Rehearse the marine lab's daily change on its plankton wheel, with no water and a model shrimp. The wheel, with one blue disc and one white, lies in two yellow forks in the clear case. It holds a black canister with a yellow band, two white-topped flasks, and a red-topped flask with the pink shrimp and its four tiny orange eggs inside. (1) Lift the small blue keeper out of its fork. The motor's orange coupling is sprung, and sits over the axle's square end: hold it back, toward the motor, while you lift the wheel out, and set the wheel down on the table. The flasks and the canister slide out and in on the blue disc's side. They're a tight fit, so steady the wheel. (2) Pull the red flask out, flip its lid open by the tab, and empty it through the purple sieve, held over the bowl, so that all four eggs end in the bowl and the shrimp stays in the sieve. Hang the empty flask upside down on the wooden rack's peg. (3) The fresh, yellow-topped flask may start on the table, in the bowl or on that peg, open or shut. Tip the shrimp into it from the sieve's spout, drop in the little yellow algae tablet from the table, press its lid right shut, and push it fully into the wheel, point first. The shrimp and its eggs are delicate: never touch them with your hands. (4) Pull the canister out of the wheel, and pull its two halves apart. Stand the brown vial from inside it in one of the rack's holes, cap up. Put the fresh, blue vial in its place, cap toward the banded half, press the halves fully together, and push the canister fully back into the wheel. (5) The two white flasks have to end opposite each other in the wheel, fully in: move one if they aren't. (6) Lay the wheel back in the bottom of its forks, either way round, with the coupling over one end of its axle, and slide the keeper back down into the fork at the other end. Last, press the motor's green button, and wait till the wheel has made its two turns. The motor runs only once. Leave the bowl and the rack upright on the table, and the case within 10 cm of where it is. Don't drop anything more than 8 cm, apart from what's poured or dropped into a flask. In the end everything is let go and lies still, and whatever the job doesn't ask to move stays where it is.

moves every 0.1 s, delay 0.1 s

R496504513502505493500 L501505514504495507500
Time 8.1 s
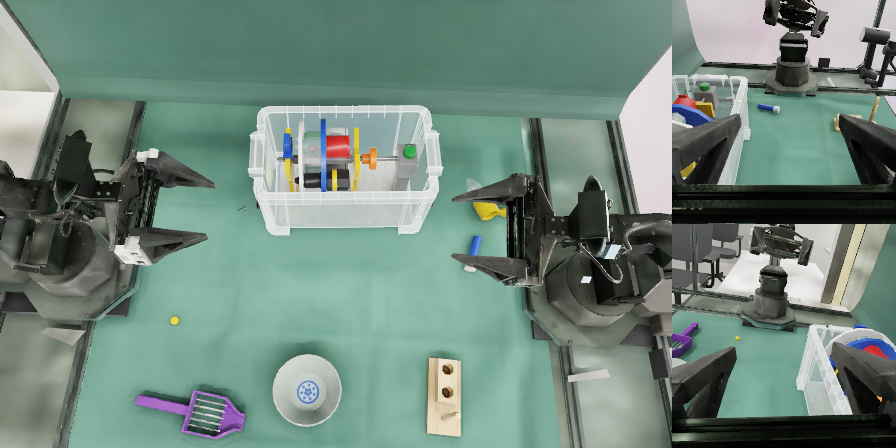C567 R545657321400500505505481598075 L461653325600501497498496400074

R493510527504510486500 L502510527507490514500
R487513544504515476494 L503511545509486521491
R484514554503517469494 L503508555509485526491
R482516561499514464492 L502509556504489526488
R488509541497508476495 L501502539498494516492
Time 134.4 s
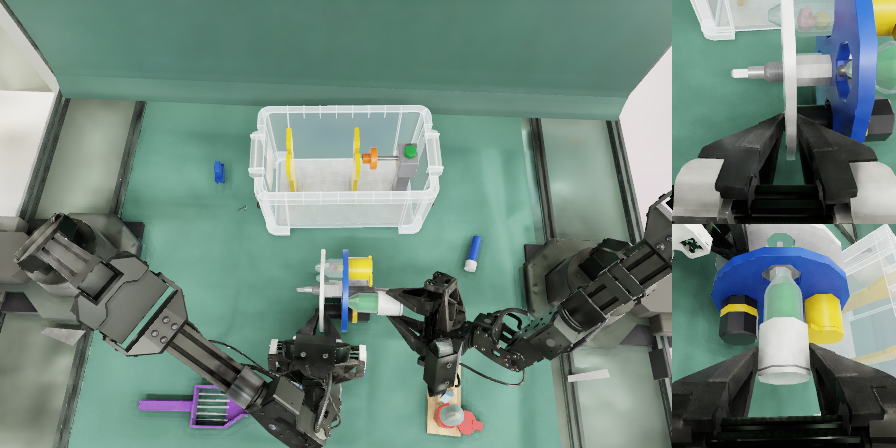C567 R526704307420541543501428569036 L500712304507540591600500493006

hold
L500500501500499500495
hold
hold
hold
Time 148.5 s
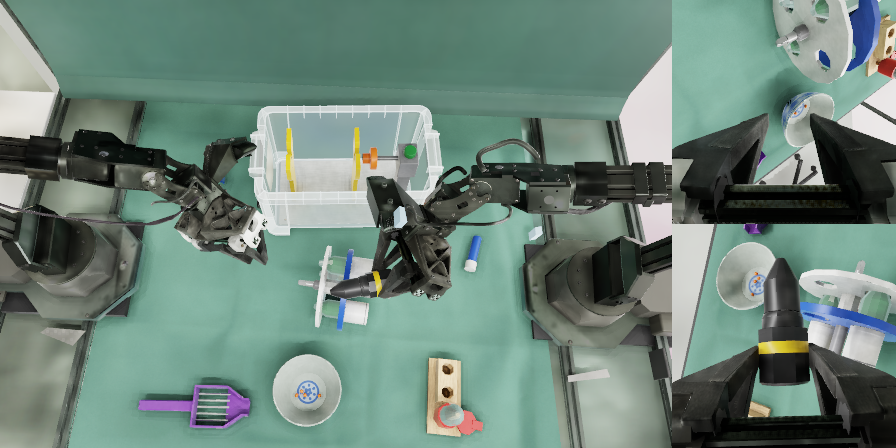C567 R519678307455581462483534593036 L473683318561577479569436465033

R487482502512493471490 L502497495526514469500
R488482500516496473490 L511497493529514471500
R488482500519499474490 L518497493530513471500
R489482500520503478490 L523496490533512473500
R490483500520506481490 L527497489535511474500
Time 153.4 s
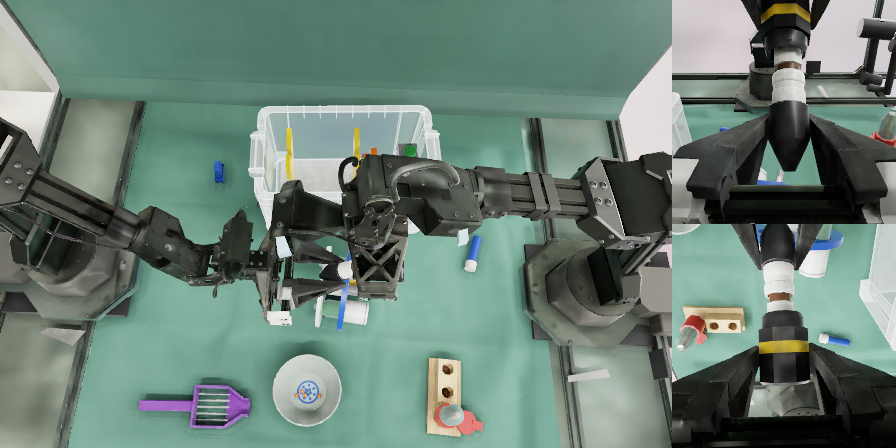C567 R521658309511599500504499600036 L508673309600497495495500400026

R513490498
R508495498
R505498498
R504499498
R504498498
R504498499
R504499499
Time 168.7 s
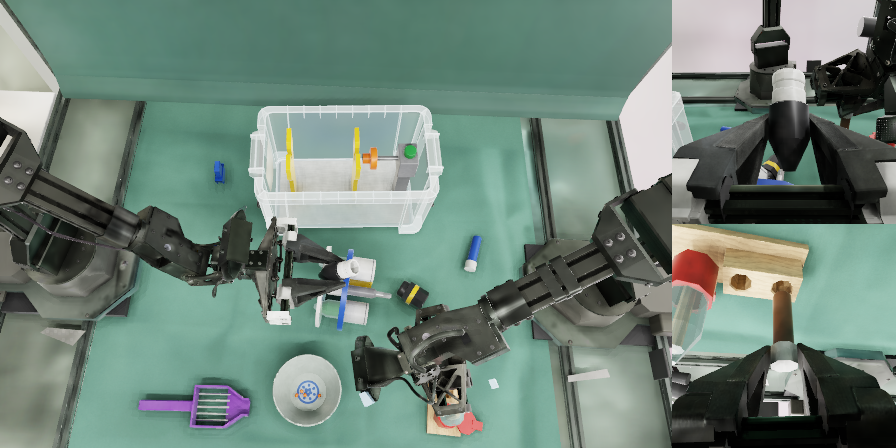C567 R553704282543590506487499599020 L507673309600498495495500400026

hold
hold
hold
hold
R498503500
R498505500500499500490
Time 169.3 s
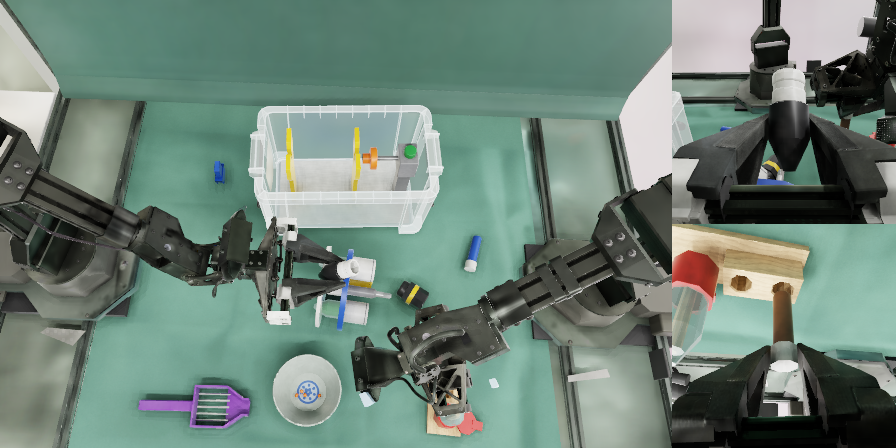C567 R553704282543590506487500599020 L507673309600498495495500400026

R498506500
R499508501
R500510501
R500509501
R500510501
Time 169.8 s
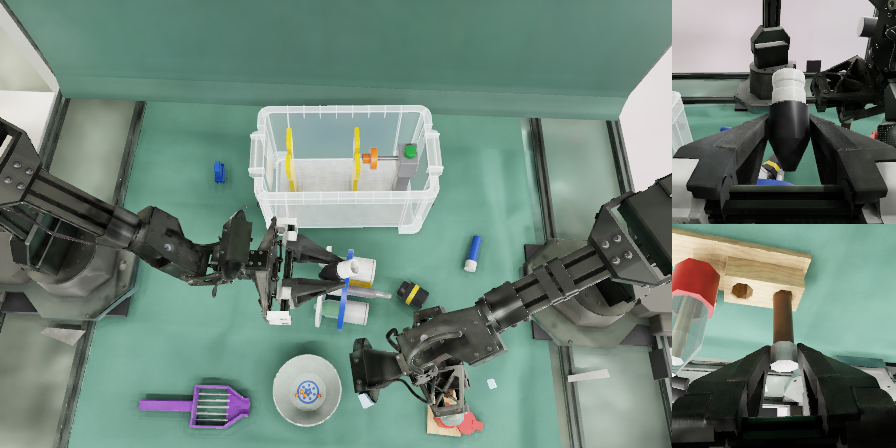C567 R553706282542590506486500599020 L507673309600498495495500400026

R500500500
R500500500
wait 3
R498499499
R497500499500500501490
R496501499
R495501498
R495502498
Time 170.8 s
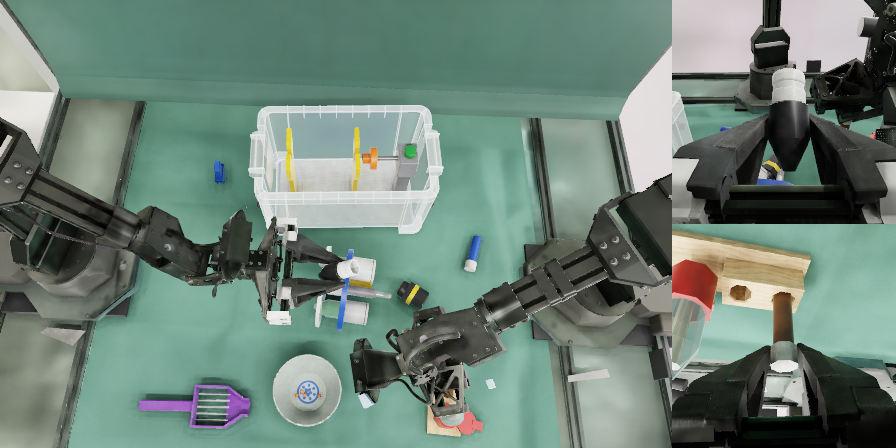C567 R553707282543590506486500599020 L507673309600498495495500400026

R496503499
R498506499
R499508499
R499507500
R501508500
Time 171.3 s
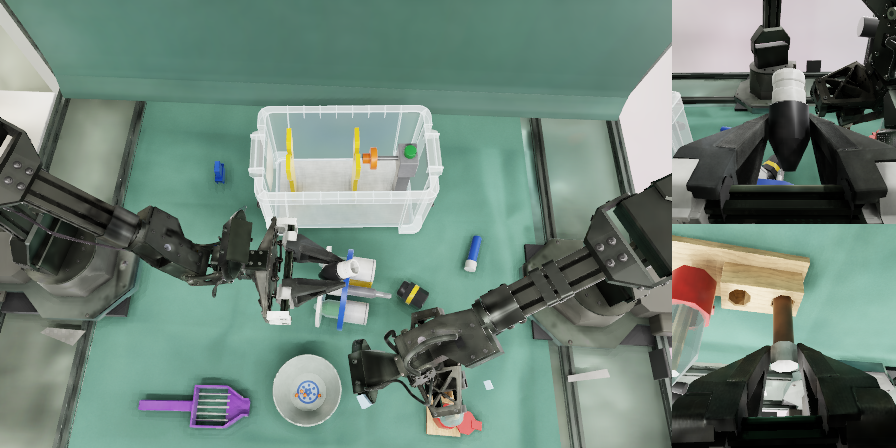C567 R552708282542591506486500599020 L507673309600498495495500400026

R502510500
R502511500
R502508501
R502505501
R502503500
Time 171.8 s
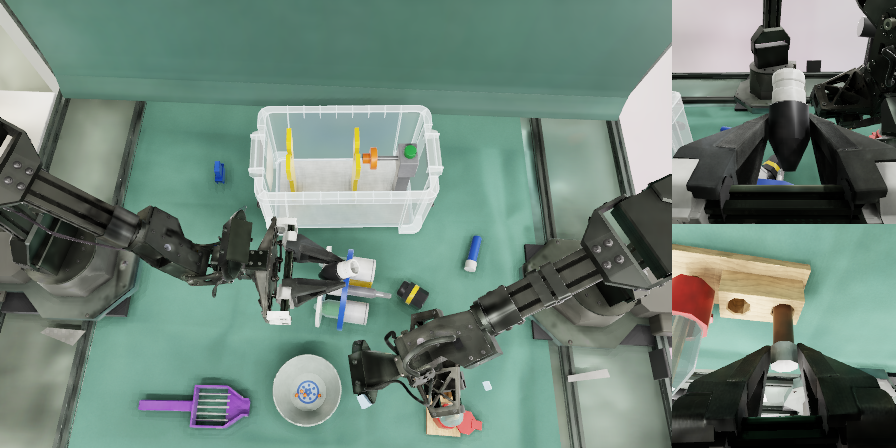C567 R552710282542591506486500599020 L507673309600498495495500400026

R502503500
R502503500
R502502500
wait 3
R501501500500500500518
R500500500500500500518
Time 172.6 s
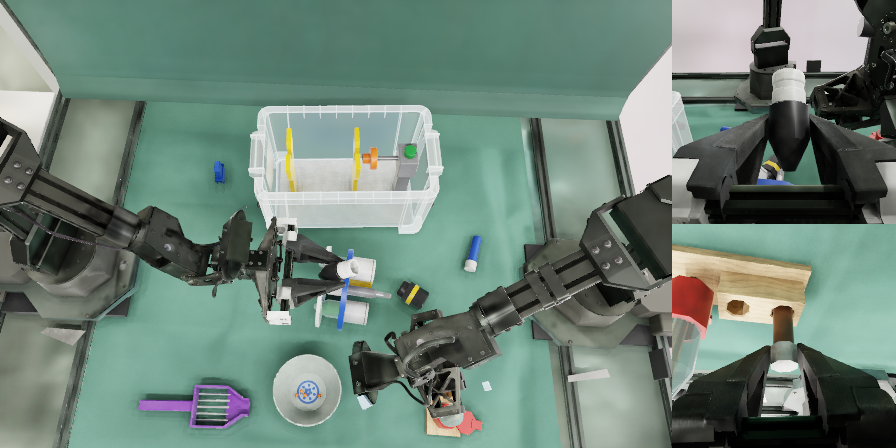C567 R553711282542591506486500599021 L507673309600498495495500400026

R500500500500500500514
hold
hold
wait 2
R495488501501501501500
R490476501501503502500
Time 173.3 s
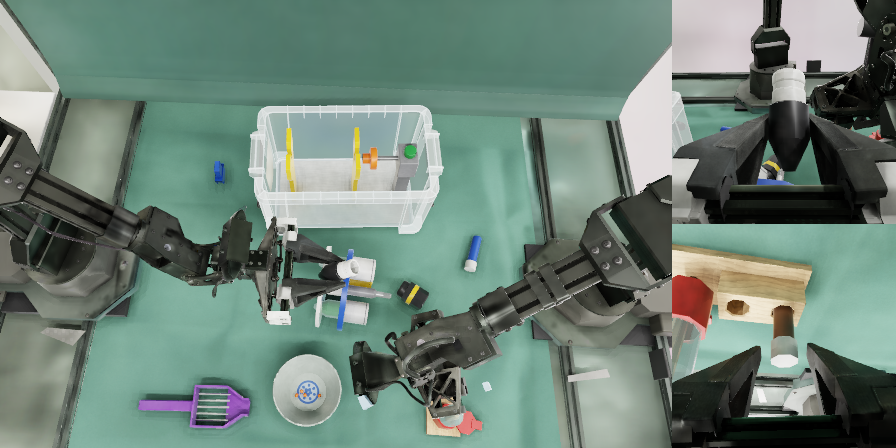C567 R553711282543590507486499599035 L507673309600498495495500400026

R493475511507515508500
R498479522513527514500
R503486530516534517500
R505491534517535517500
R506493535517535518500
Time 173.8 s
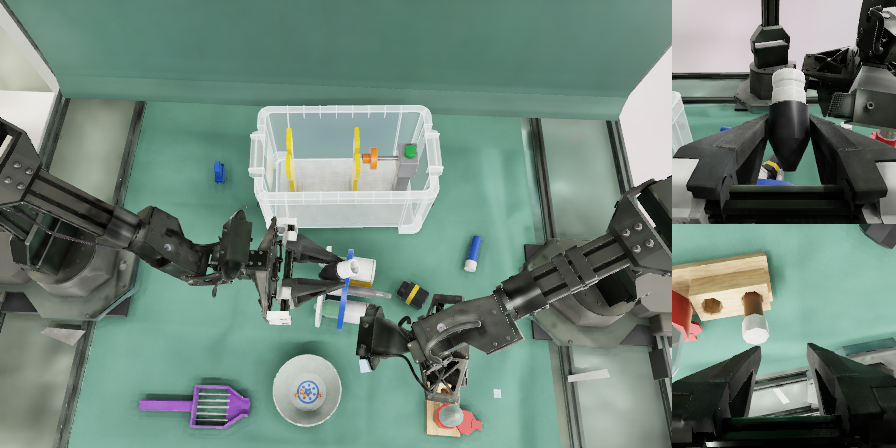C567 R554704288533594510518483597035 L507673309600498495495500400026

R507495534517534518500
R507497535517534517500
R508499535518535517500
R508502536518535517500
R508503535518534517500
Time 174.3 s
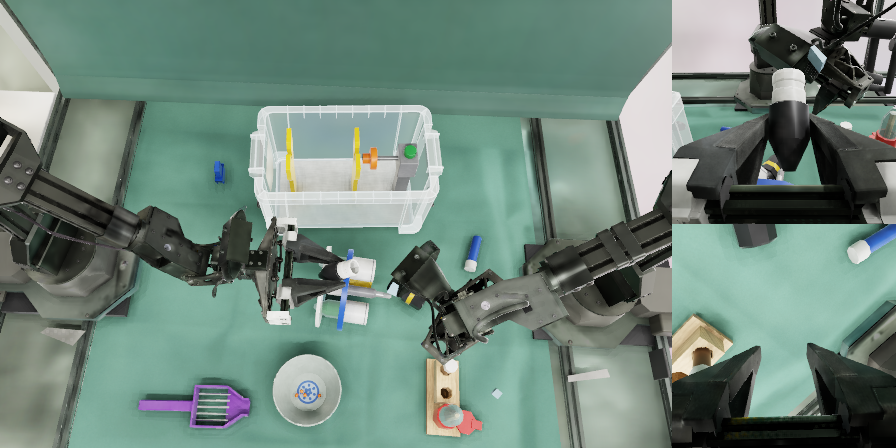C567 R559703303518595525575471560035 L507673309600498495495500400026

R509505535518534516500
R509506535518534516500
R509508536519534516500
R509509536519535516500
R510511535519534515500
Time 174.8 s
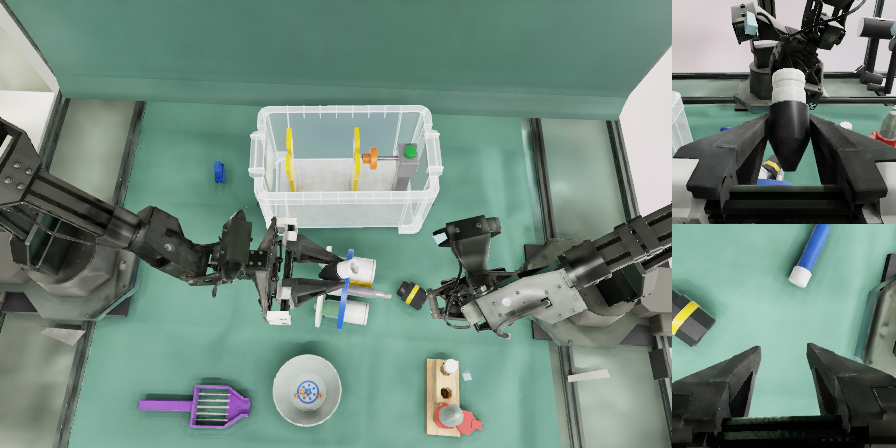C567 R563706315514590541598481510035 L507673309600498495495500400026

R510513535519534515500
R509517530514523510500
R507518525509513505500
R505517519505506501500
R504516516503503500500
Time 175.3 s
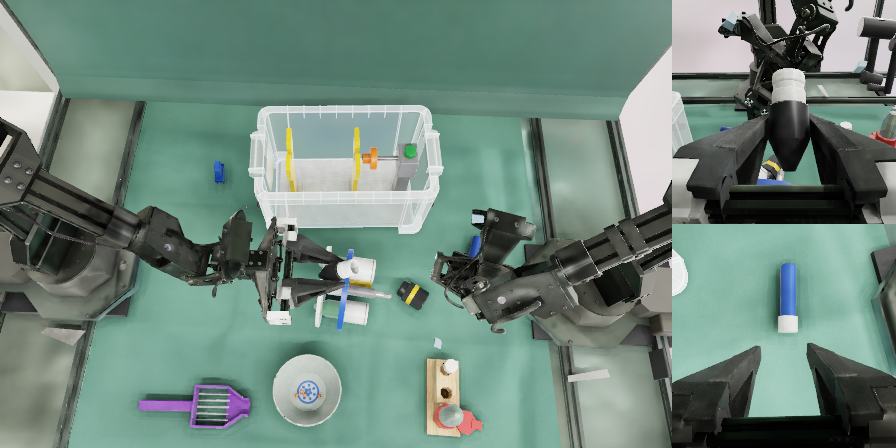C567 R567713326517584552595500470035 L507673309600498495495500400026

R503510511
R503505508
R503503505
R502502505
R502502505
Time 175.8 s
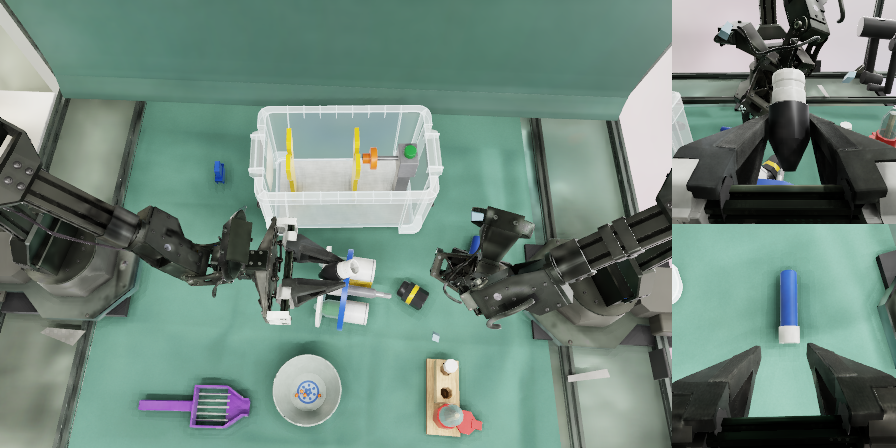C567 R567715328517584552595500470035 L507673309600498495495500400026

R502502505
R501501504
R501500502
hold
hold
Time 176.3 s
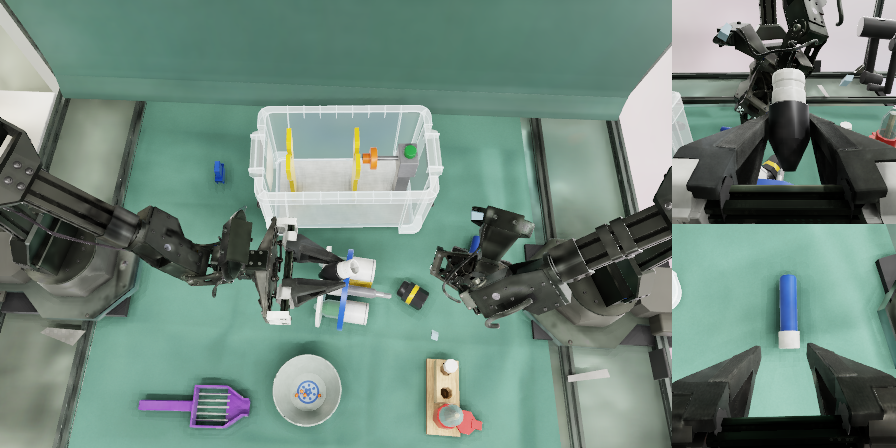C567 R568715329518583553595500469035 L507673309600498495495500400026

hold
R504508505
R507516510499502500500
R508521513
R507522514
R505520512
R503517510
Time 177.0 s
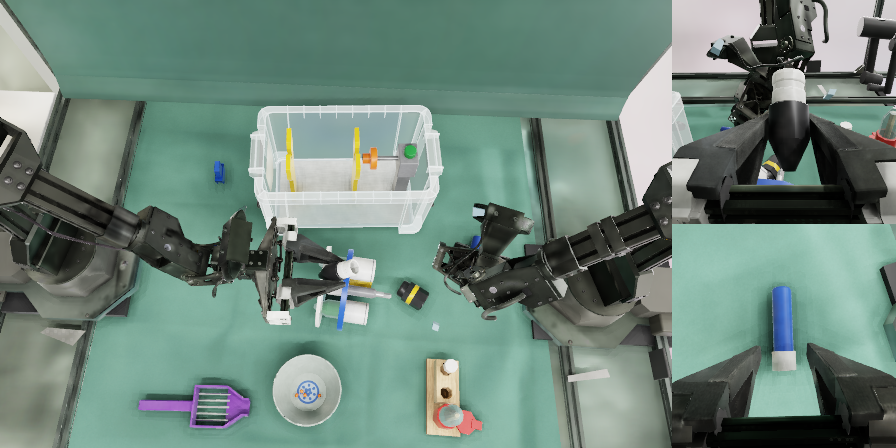C567 R571723334519583553594499467035 L507673309600498495495500400026

R503514509
R503512508
R502508504
R501504502
hold
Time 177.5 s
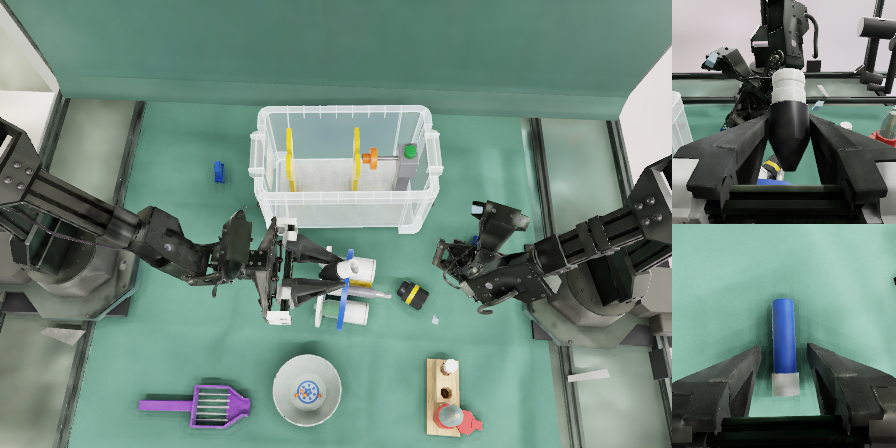C567 R571727337519583553594500467035 L507673309600498495495500400026

R501502500
R501502500500500499465
R501502499500500500465
R502502499499501499479
R502502499499501499485
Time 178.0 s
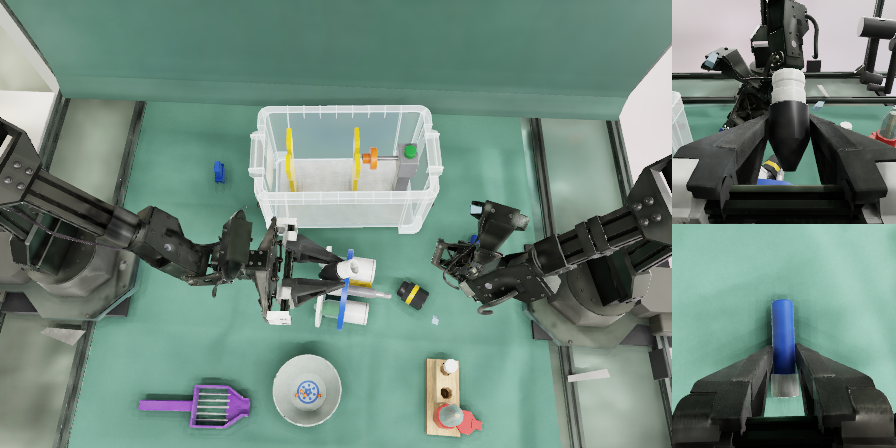C567 R571727337518583554595500468016 L507673309600498495495500400026

R502502499499501499485
R503502498499501499485
R502488498499500499490
R501474498499499499490
R488462493495488497490
R475457486491479496490
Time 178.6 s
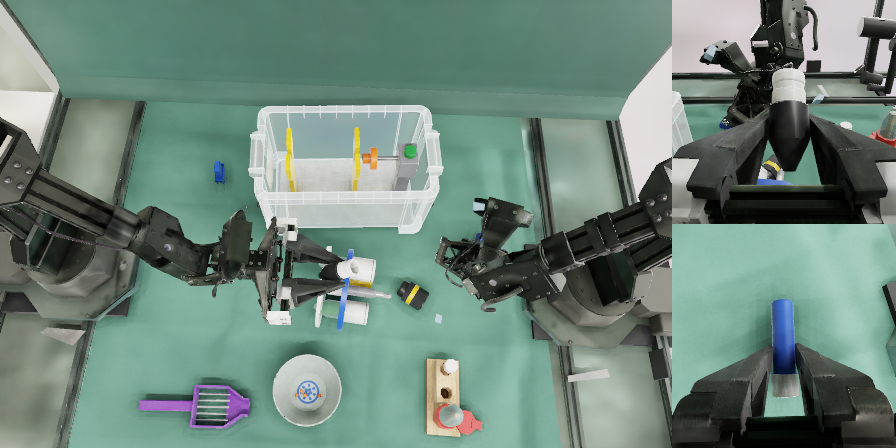C567 R572722337519583553595497470016 L507673309600498495495500400026

R467456482489473494490
R464456480488471494490
R463456479487469494490
R463455478487469495490
R463454478487470495490
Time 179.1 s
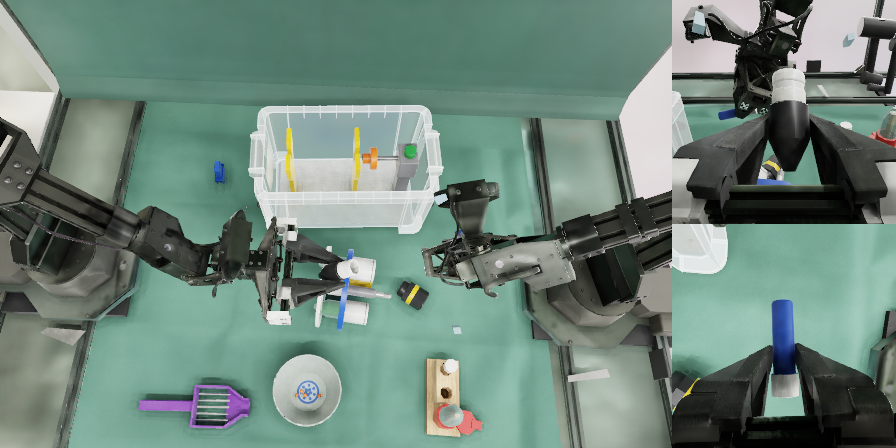C567 R559703329509590542596481520016 L507673309600498495495500400026

R463454479487470495490
R463454480487470495490
R463454479487470495490
R464455479487470494490
R464454478487469494490
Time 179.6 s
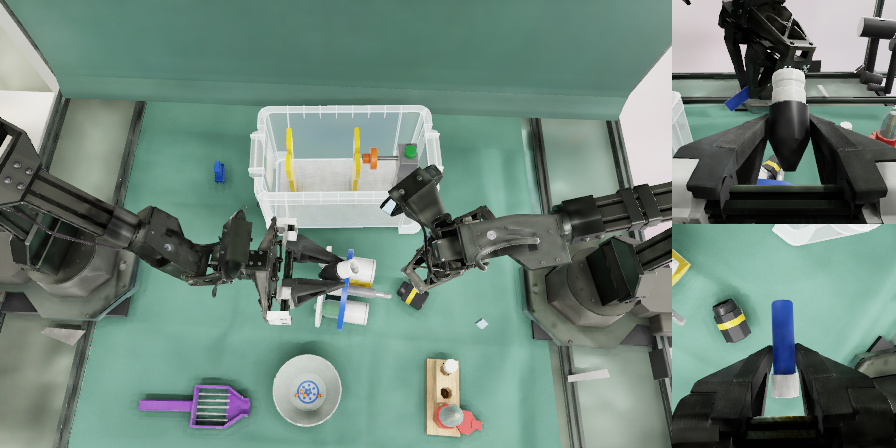C567 R545686322505596526571478567016 L507673309600498495495500400026

R464454479486470494490
R464453478486470494490
R465453479487470494490
R466453479487470495490
R470457481488474496490
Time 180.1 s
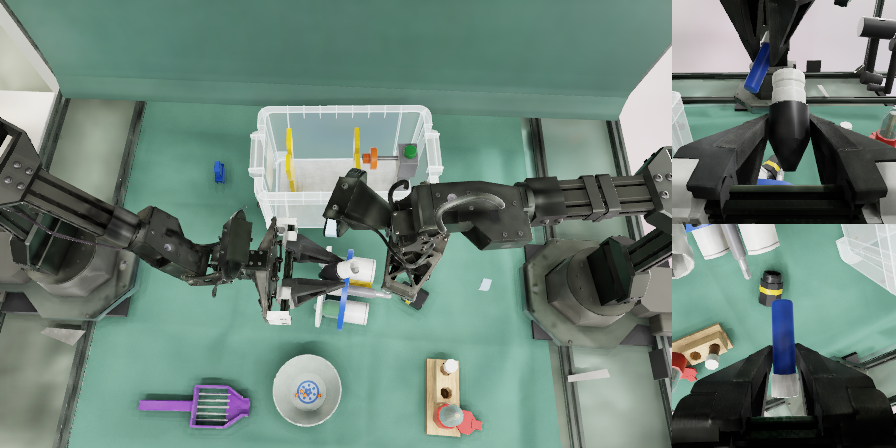C567 R530668314511599510529487595016 L507673309600498495495500400026

R474460483489477497490
R480467487491482498490
R485473489493485499490
R491481493496491502490
R495487496497496503490
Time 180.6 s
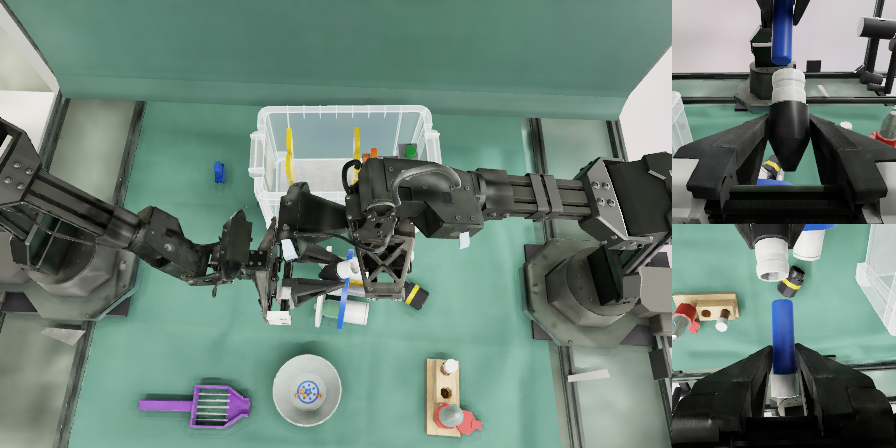C567 R523659310517599503504497600016 L507673309600498495495500400026

R498489496498498504490
R498490497498499504490
R498491497498499504490
R498491497498499504490
R498491498499499504490
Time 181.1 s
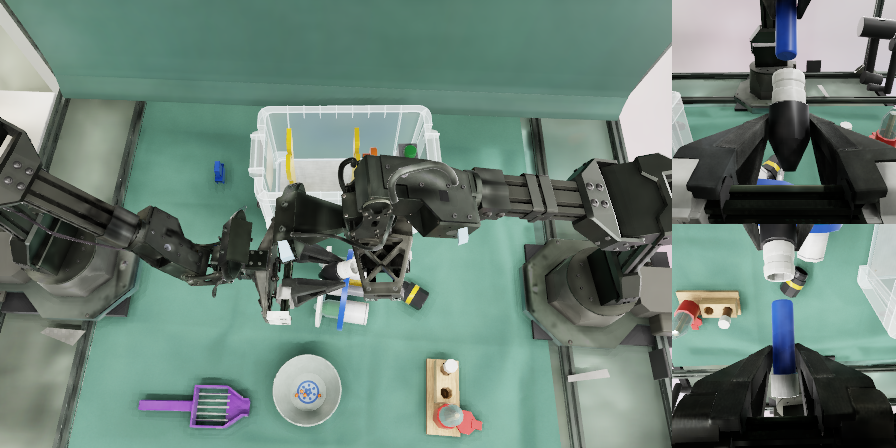C567 R522658309516599501503498600016 L507673309600498495495500400026

R499493499499499503490
R501495500
R501496500
R501497500
hold
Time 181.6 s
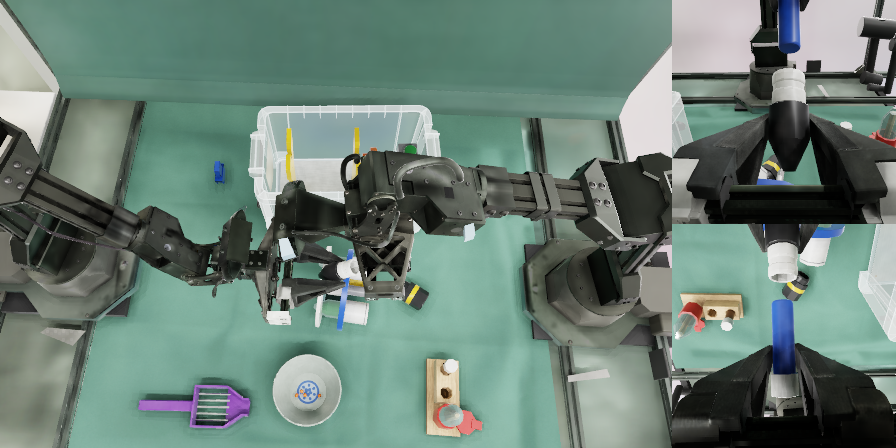C567 R521657309514599501502499600016 L507673309600498495495500400026

hold
hold
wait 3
R498504501501500499490
R496506501501501498490
R496507501
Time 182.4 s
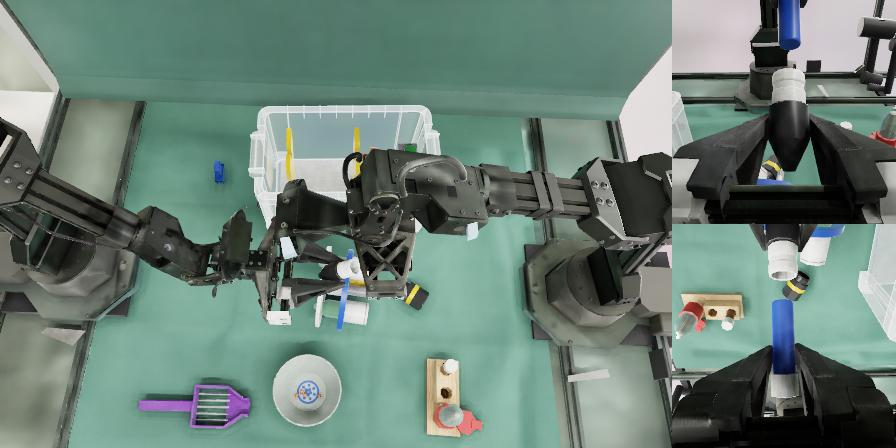C567 R522656309513599500502499600016 L507673309600498495495500400026

R496508500
R496507500
R495509500
R494511500
R494512500
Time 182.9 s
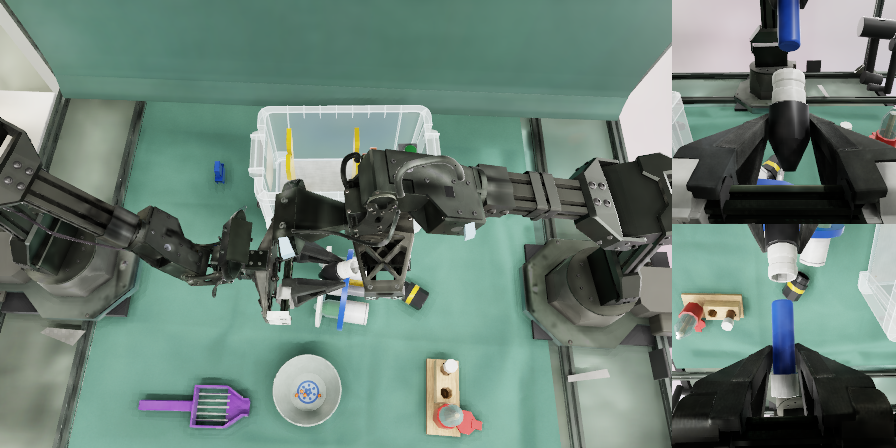C567 R521656309514599500502499600016 L507673309600498495495500400026

R493513501
R495512500
R496512500501500497490
R498510501501500497490
R498509501501500497490
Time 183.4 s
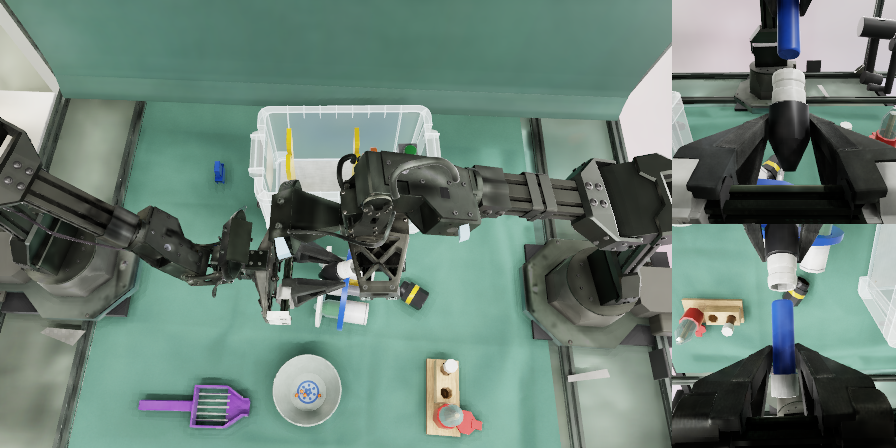C567 R520658309513599500502499600016 L507673309600498495495500400026

R499508500501500497490
R499508500501500497490
R499507500
R499505499
R500502500
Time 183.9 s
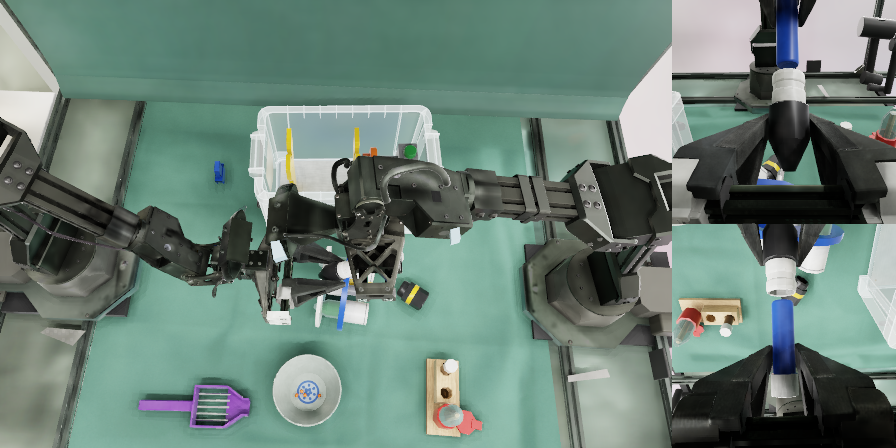C567 R519659309515599501502499600016 L507673309600498495495500400026

hold
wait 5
R499499500
R497498499499500500490
R497498499
R498498499
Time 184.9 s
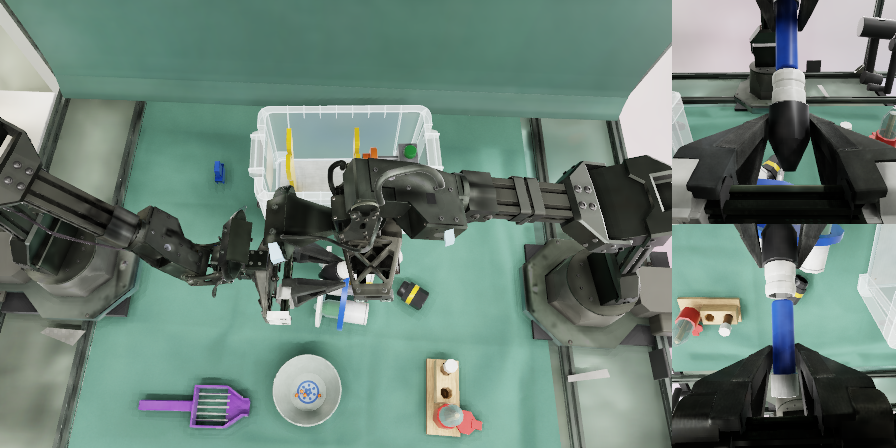C567 R519660309517599501502498600016 L507673309600498495495500400026

R499498500
R499498500
R499498499
R499498500
hold
hold
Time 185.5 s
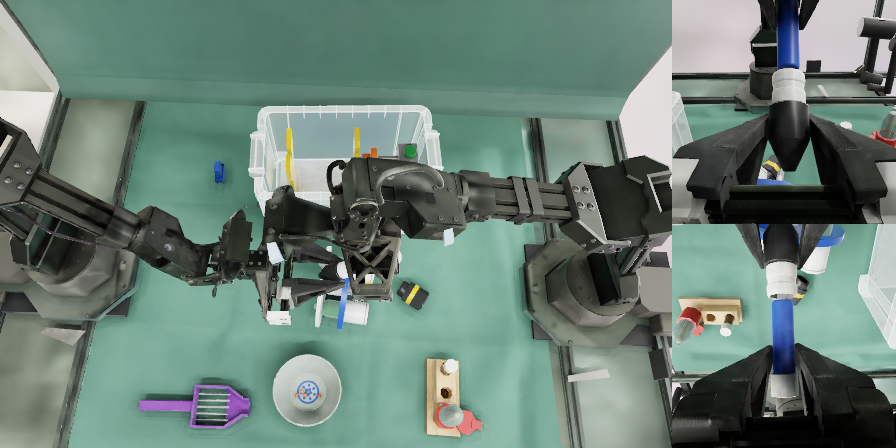C567 R519659309516599501502499600016 L507673309600498495495500400026

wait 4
R499501500
R499502500
R498502500
R498505499
R497506500500499499490
R496507500
R496507500
R495505500
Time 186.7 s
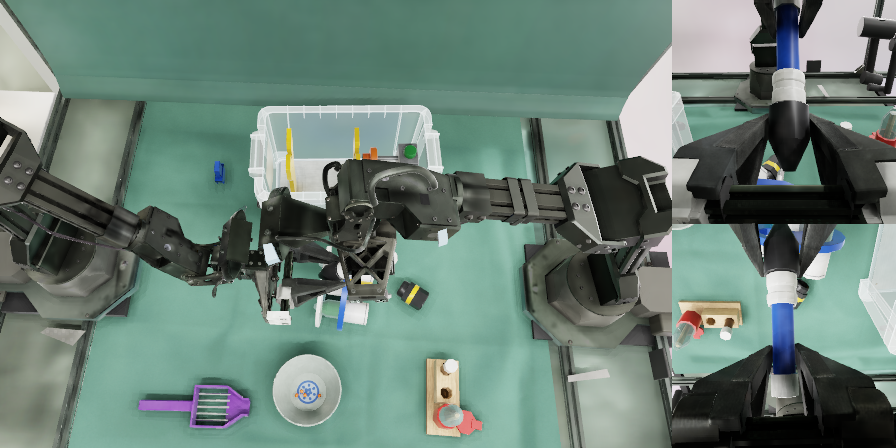C567 R517661309516599501502499600016 L507673309600498495495500400026

R495506499
R494506499
R494507500
R494507500
R494507500
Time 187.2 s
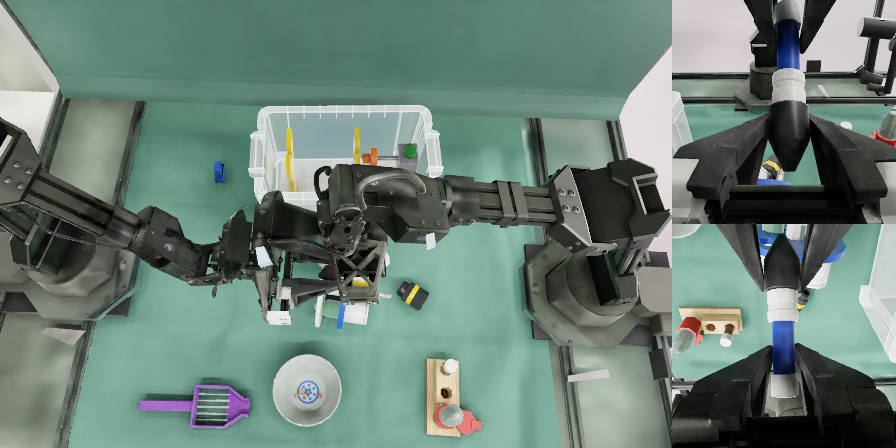C567 R515663309516599501502499600016 L507673309600498495495500400026

R496505500
R498503500
hold
hold
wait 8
R500500500500500500519
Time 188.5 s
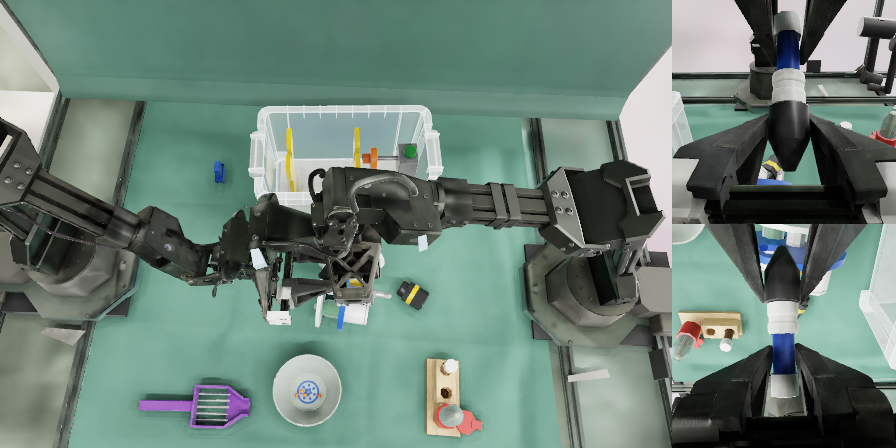C567 R514665309516599501502499600016 L507673309600498495495500400026

R501500500500500500519
R500500500500500500515
hold
hold
hold
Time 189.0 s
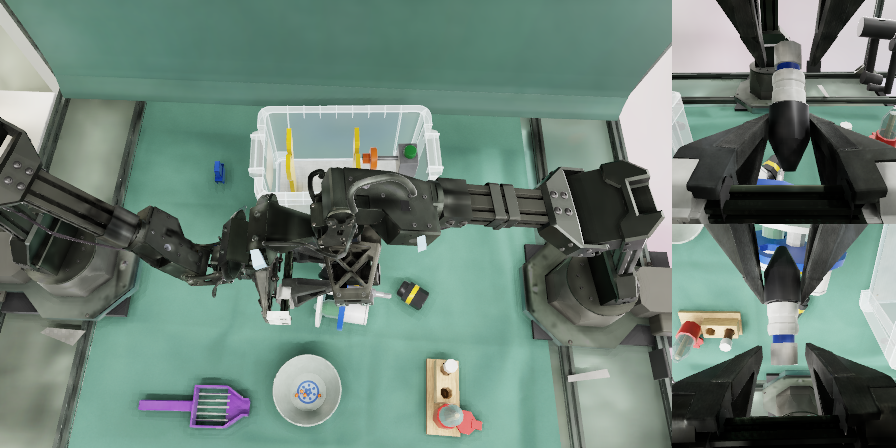C567 R514665309516599501502499600033 L507673309600498495495500400026

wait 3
R499486500
R498473500500500501500
R508477500502504507500
R518486500503508513500
R527501501504512519507
